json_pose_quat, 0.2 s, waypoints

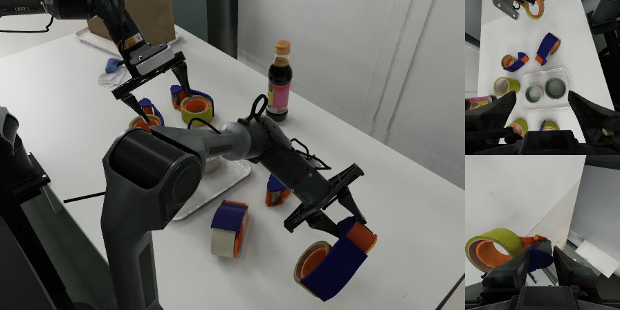R 371 -388 167, 32 -73 -61, 66 -29 69, 40. L 286 35 235, 14 -51 -85, -96 13 -24, 99. Camera -74 -582 749, 48 54 -69, 75 -66 0
{"right": {"position": [0.371, -0.388, 0.167], "rotation": [0.441, 0.802, 0.401, -0.024], "gripper": 0.040}, "left": {"position": [0.286, 0.035, 0.235], "rotation": [0.111, 0.610, -0.743, 0.252], "gripper": 0.099}}

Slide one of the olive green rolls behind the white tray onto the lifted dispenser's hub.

{"right": {"position": [0.370, -0.406, 0.165], "rotation": [0.466, 0.780, 0.414, -0.061], "gripper": 0.000}, "left": {"position": [0.286, 0.036, 0.235], "gripper": 0.100}}
